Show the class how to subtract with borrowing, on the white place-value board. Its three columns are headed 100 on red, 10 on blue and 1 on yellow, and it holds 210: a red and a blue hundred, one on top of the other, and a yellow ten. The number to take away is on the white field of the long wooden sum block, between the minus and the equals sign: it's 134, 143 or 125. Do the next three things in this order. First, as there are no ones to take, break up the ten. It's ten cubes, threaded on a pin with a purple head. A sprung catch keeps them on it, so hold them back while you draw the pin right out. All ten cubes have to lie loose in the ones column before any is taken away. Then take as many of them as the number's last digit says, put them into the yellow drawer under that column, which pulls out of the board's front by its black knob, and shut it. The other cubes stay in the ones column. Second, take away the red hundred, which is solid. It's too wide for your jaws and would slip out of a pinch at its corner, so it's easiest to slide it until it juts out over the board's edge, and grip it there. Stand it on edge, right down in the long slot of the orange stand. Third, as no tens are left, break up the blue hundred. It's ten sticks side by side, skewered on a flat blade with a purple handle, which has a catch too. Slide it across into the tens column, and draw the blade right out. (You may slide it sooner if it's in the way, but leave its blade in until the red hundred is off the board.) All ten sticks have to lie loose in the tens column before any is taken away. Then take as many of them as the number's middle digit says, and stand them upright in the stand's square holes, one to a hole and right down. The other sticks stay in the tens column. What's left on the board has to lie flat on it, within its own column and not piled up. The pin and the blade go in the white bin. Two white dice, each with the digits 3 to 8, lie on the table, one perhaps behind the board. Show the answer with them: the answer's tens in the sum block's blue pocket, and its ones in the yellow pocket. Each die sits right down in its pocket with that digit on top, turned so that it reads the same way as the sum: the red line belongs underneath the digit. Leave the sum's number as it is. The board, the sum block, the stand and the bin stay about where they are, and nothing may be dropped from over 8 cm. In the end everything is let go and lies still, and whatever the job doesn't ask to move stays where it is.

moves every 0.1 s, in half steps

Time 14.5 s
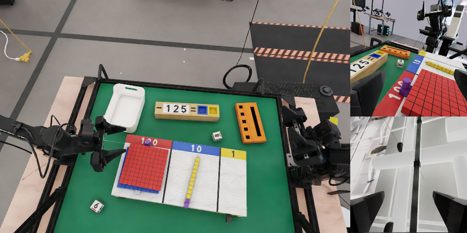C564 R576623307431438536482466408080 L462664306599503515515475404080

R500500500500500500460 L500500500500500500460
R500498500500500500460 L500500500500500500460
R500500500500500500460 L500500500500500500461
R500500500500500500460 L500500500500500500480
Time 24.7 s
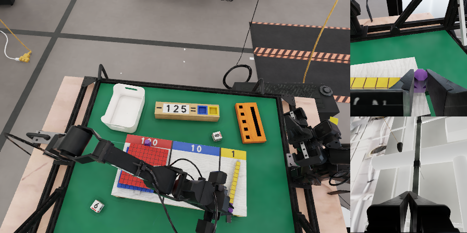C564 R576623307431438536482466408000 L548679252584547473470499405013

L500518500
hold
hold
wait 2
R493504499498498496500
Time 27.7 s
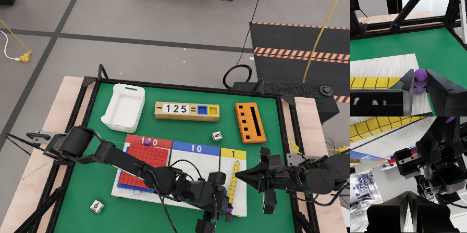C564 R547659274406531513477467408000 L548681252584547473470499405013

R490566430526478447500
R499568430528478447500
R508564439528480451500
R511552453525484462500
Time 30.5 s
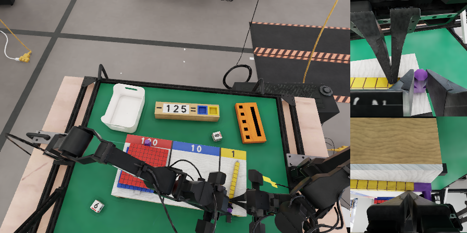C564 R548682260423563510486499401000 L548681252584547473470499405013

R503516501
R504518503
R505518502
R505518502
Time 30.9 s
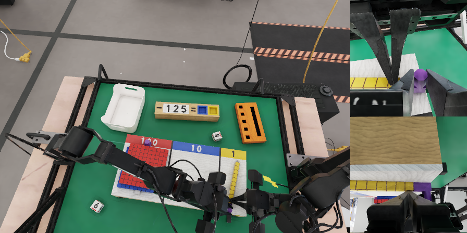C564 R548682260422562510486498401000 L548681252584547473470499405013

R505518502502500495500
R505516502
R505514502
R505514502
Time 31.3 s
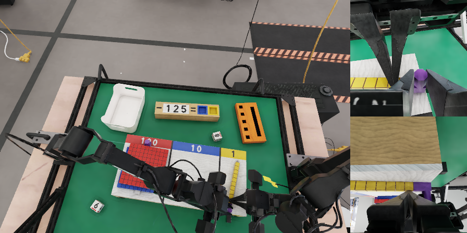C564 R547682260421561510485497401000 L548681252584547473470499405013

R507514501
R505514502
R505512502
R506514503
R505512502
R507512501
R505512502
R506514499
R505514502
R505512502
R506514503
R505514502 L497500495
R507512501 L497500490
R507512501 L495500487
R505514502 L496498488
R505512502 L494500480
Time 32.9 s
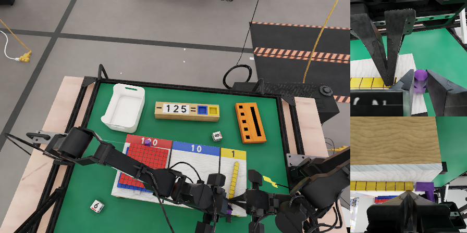C564 R547682260421561510485497401000 L547681250584547474471499404013

R506514503502498495500 L491498471
R507512501 L490500469
R507512501 L491500475
R507514501 L491498475498500501490
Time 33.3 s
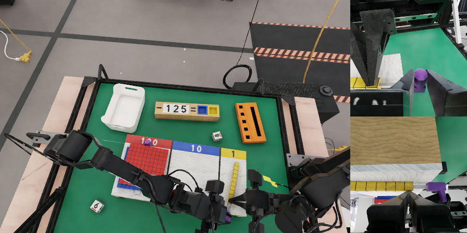C564 R547682260421561510485497401000 L546681246585547474471500404013

R505514502 L490500469
R505514502 L488498465
R506514503 L490500473
R505512502 L492498477
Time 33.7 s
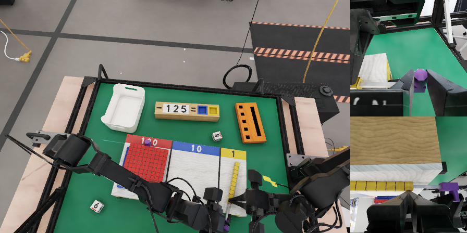C564 R547682260421561510486497401000 L543681240584547473470499405013

R505512502 L491498475
R507512501 L491498471
R508514502 L494498476
R507514501 L491498475
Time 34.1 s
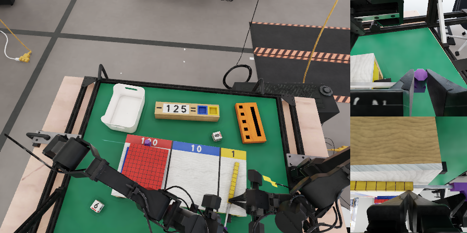C564 R547682260421561510486497401000 L542681235584547473470499405013

R505512502 L490498473
R505512502 L491498471
R505512502 L494496476
R507514501 L492498477
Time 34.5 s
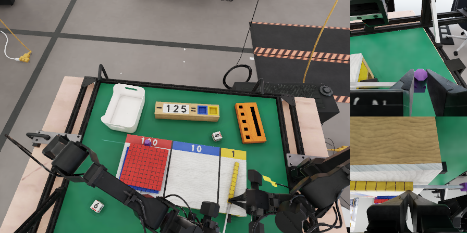C564 R547682260421561510486497401000 L540681230584547473470499405013

R507514501 L491498475
R507514501 L490500469
R505512502 L491498475
R505512502 L491498475
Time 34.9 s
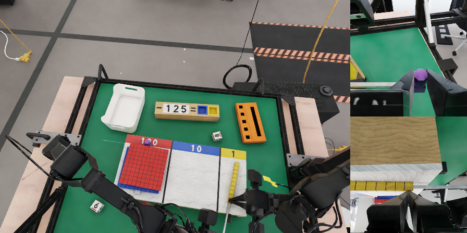C564 R547682260421561510485497401000 L538681225584547473470500405013

R505512502 L491498475498500501490
R507514501 L491498471
R507512501 L492498477
R505512502 L491500475
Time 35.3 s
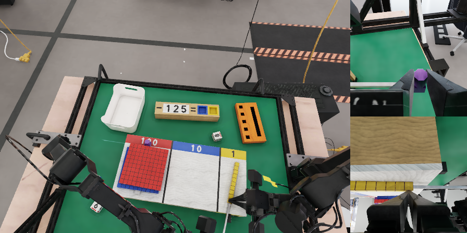C564 R547682260421561510485497401000 L537680219584547473470499405013

R506514503 L491500475
R507514501 L492500472
R507514501 L494498476
R507514501 L495480487
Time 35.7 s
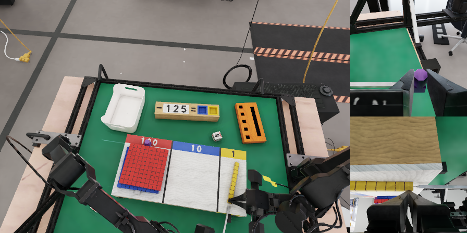C564 R547682260421561510486497401000 L535680214584547473469499405013

R505514502 L497458499
R505514502 L464444513
R505512502 L432438525
R507512501 L413440528
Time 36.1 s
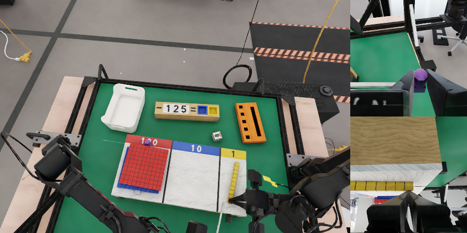C564 R547682260421561510486497401000 L527669217584547473470499405013

R505512502 L413438528
R506512503 L414436530
R506514503 L414438530
R505512502 L415438532499500503490
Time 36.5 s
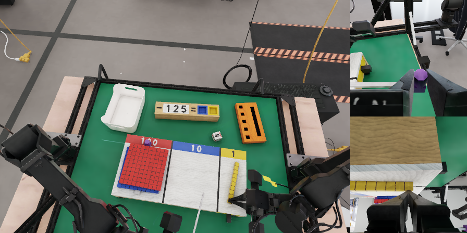C564 R547682260421561510486497401000 L510656223584547473470499405013

R507514501 L414440530
R505512502 L414436530
R507514501 L414438530
R505512502 L449462518
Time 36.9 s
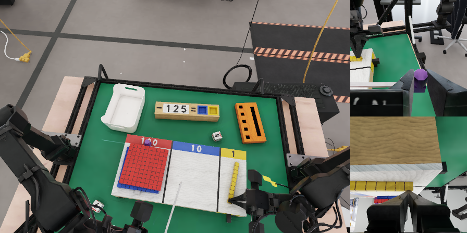C564 R547682260421561510486497401000 L493643228584547472469499405013

R507514501 L483486507
R505512502
R507514501
R505512502
R507514501
R505512502
R507514501
R505512502
R512474501
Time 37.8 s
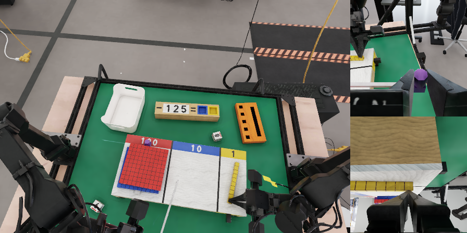C564 R548682260422562510486498401000 L493642228584547473470499405013

R516436501
R513452500
R503478501
hold
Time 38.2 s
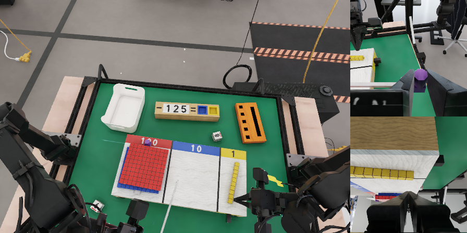C564 R550676260425565510487500401000 L493642228584547473470499405013

hold
L503504505503500501490
L515514528507496505490
L528528557512492510490
L538540589516488517490
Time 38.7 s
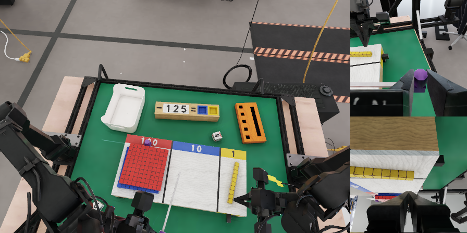C564 R550676260425565510487500401000 L496646236582553478473502404013

L541552616518486522490
L537560641521484527490
L527566662522482533490
L511570678519480540490
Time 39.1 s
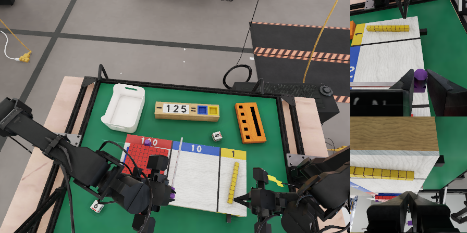C564 R550676260425565510487500401000 L502658265571570496483511402013

L490568686512478544490
L469568684506478545490
L445564678499478546490
L425556666492476545490
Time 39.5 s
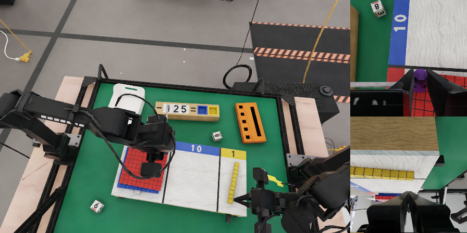C564 R550676260425565510487500401000 L494670302545589507495510401013

L411548649487476543490
L403540624480476540490
L398532602476476535490
L400524580475478529490
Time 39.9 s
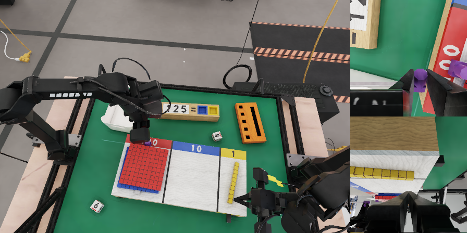C564 R550676260425565510487500401000 L477676324522598500510498401013

L408514562475478522490
L421508544477480517490
L437504531480484513490
L454502520484488508490
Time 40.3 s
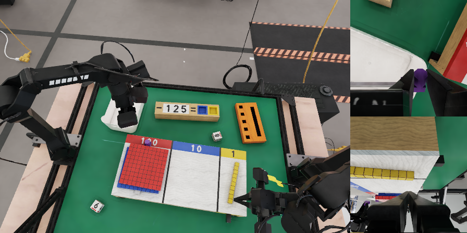C564 R550676260425565510487500401000 L461678333510599487525484405013

L473500510491492505490
L490500503
hold
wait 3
L504522503
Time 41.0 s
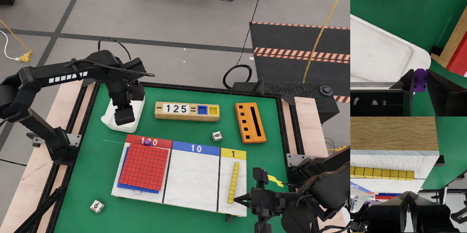C564 R550676260425565510487500401000 L458679335509598483528481406013

L507572505
L505612504
L500596500
L497546499
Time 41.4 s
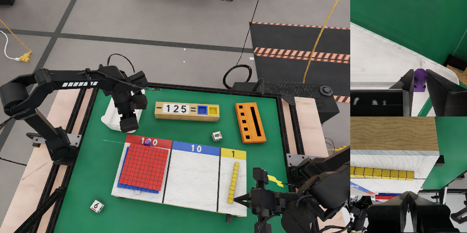C564 R550676260425565510487500401000 L458695335509598483529481406013

L500510500
hold
hold
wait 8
L499500498498500501514
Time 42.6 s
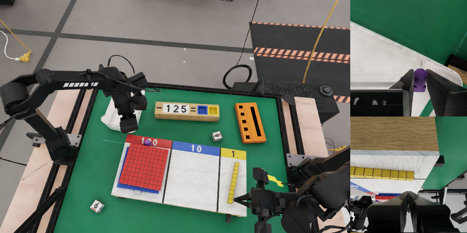C564 R550676260425565510487500401000 L458696335509598483529481406014

L500500500498500501511
L498500501500500500509
hold
hold
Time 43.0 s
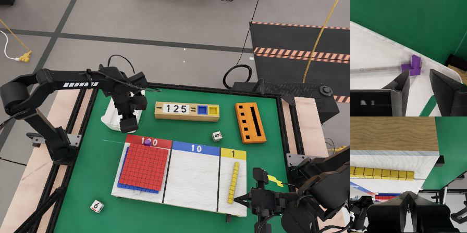C564 R550676260425565510487500401000 L458696335509598482529481406023

hold
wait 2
L499484498
L499470498
L502448499
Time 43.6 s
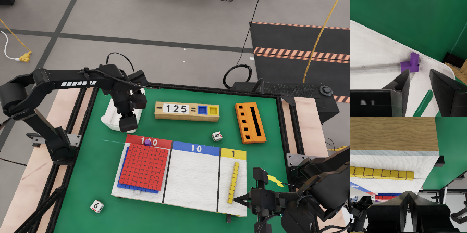C564 R550676260425565510487500401000 L458692335508598482529481406023

L500436500
L498430501
L497432499
L523432472502508487500
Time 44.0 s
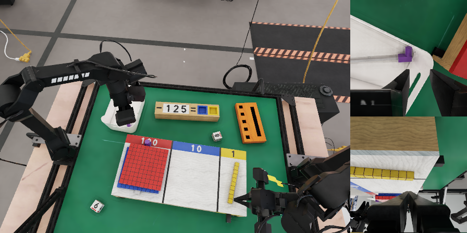C564 R550676260425565510487500401000 L458679334509598483528481406023

L547430443506518477500
L537458455504514482500
L513486486502504495500
hold
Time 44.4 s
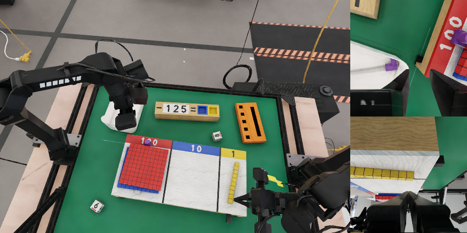C564 R550676260425565510487500401000 L464672328517597484520481404023

hold
hold
L510498497500502496500
L531494486501510486500
L561492470505520475500
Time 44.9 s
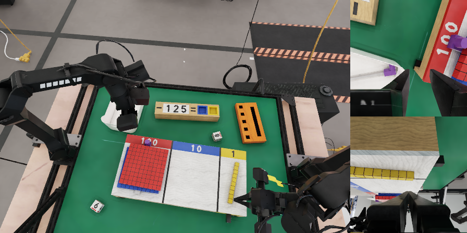C564 R550676260425565510487500401000 L468671326522596484515481403023

L588482453505528463500
L605472433503534455500
L611462411502540449500
L608452395502544444500
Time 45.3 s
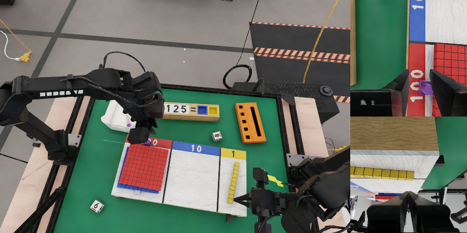C564 R550676260425565510487500401000 L489666312547586478485483403023

L596442381500548444500
L577436373499546446500
L559436376497542452500
L539442391496536459500
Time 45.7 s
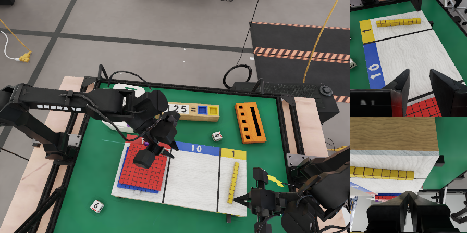C564 R550676260425565510487500401000 L504654288565565459452493413023

L523452415497528468500
L512472446499518480500
L505488479498508492500
hold
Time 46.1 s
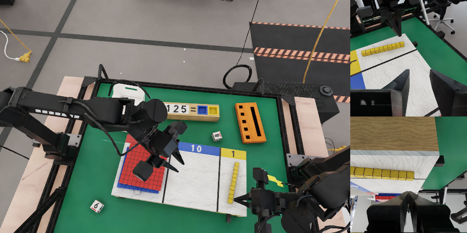C564 R550676260425565510487500401000 L506649279567556451442498418023

hold
hold
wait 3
R479462507510492493530
R457422514519484485530
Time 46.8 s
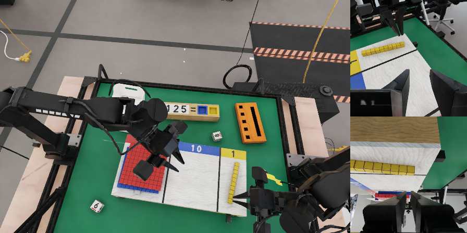C564 R549674260425566510487501401007 L506649279567556451442498418023

R466436509515488490522
R489480501507496496505
hold
hold
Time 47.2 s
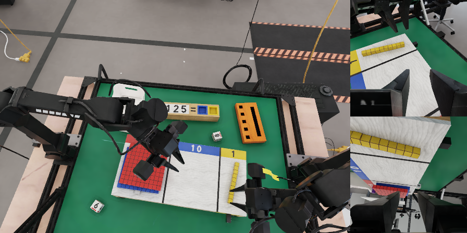C564 R545667261429569511494509401029 L506649279567556451442498418023

hold
hold
R499502498501496497500
R499506494507492492500
R497510490515484485500
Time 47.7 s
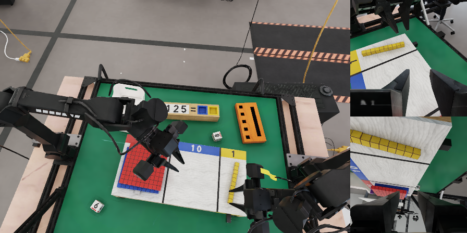C564 R545667261431571511498513401029 L506649279567556451442498418023

R496512484523476479500
R497520481529468473500
R496524480533460469500
R497526477533454464500
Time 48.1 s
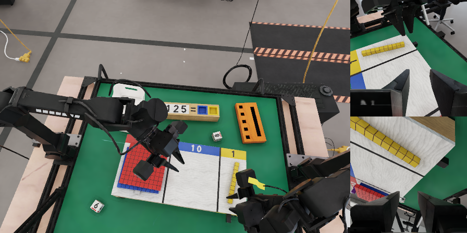C564 R544672257443581511525530408029 L506649279567556451442498418023

R500530475535450459500
R502532474533446455500
R505532475530444455500
R507532476526442455500
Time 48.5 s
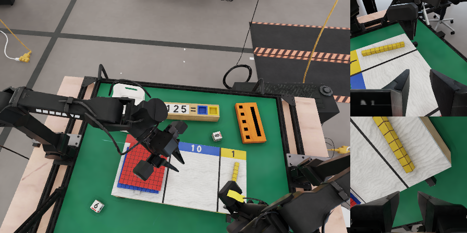C564 R545678252465593513565533432029 L506649279567556451442498418023

R508532477523444454500
R509530479520446456500
R510528481514448459500
R511524483510454463500
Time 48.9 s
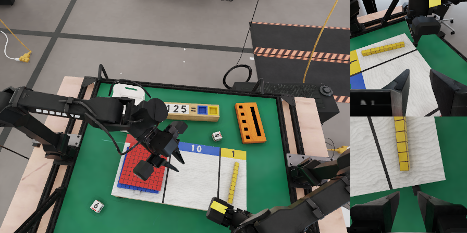C564 R547684249489598516592516465029 L506649279567556451442498418023

R510520485507460467500
R509516486504468473500
R506512490502476478500
R504506495501486488500
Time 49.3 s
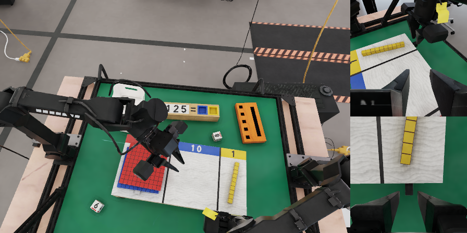C564 R548687246502598518599500485029 L506649279567556451442498418023

R504502498499494494500
hold
hold
hold
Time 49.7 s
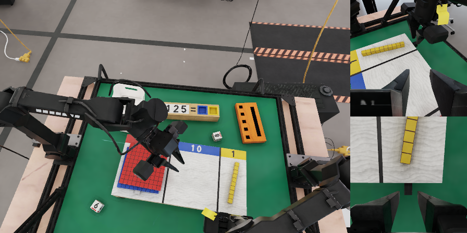C564 R549688246504598517599499486029 L506649279567556451442498418023

hold
R499514503
R499538507
R502544508
R502526504
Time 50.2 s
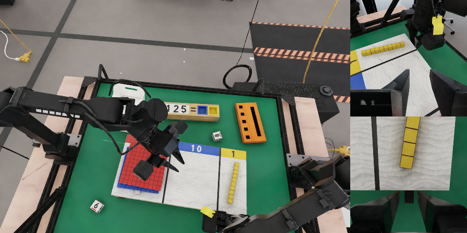C564 R548694247503598517599499486029 L506649279567556451442498418023

R500506500
hold
hold
hold
R501500502502500499470
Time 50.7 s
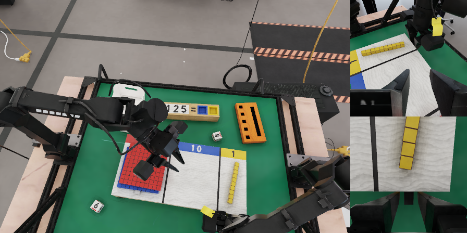C564 R549694247504598517599499486029 L506649279567556451442498418023

R500500500501500502470
R500500500501500502482
R500500500500500500487
R501500502501500497487
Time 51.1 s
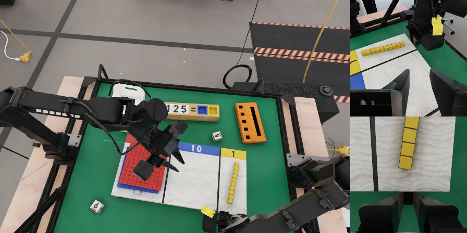C564 R549694247503598518599499486014 L506649279567556451442498418023

R500500500500500500487
hold
hold
hold
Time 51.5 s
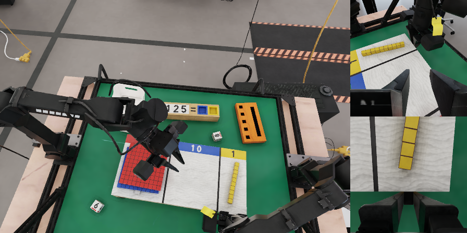C564 R549694247503598518599499486014 L506649279567556451442498418023

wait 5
R494498480
R485496433
R482496394
R489498406
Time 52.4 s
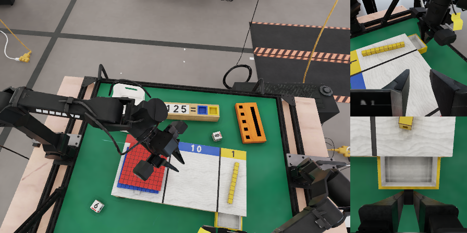C564 R547694234504598518599499486014 L506649279567556451442498418023

R497500456
R500500491
hold
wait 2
R500498500500500500514
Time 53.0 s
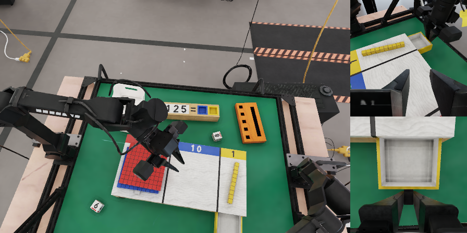C564 R546694230503598518599499486014 L506649279567556451442498418023

R500500500500500500513
R500500500500500500510
hold
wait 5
R502474499
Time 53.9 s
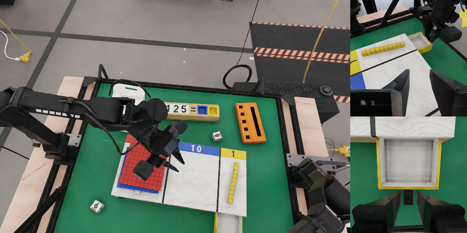C564 R546693230503598518599499486025 L506649279567556451442498418023

R501448497
R502432533498514501500
R509432572496530502500
R507460555498524501500
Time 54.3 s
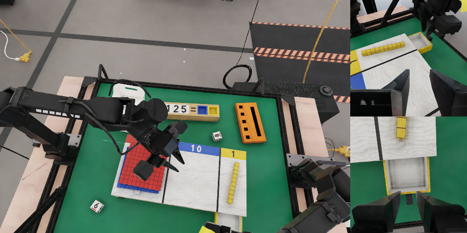C564 R547681238505598516597499475025 L506649279567556451442498418023

R503488519500508500500
hold
hold
hold
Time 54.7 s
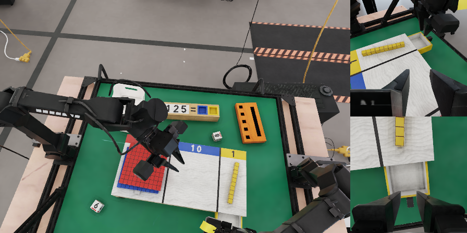C564 R547681239506598517596499474025 L506649279567556451442498418023

hold
R500498530500502500500
R503496596498504501500
R515496644499506498500
R521500625500506500500
